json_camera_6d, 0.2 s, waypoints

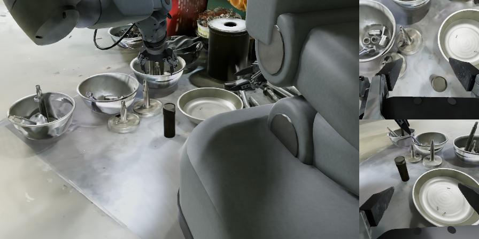R 163 -115 1222, -88 27 39, 21 -51 84, 101. L -64 -143 1213, 2 46 89, 100 7 -6, 76. Camera 730, 0 -84 -54
{"right": {"position": [0.163, -0.115, 1.222], "rotation": [-0.426, -0.816, -0.391, 0.208, -0.508, 0.836], "gripper": 0.101}, "left": {"position": [-0.064, -0.143, 1.213], "rotation": [0.092, -0.885, 0.456, 0.996, 0.072, -0.060], "gripper": 0.076}}

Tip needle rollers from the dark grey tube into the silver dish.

{"right": {"position": [0.144, -0.103, 1.215], "rotation": [-0.417, -0.810, -0.413, 0.158, -0.511, 0.845], "gripper": 0.097}, "left": {"position": [-0.058, -0.133, 1.206], "rotation": [0.104, -0.868, 0.485, 0.994, 0.076, -0.077], "gripper": 0.075}}
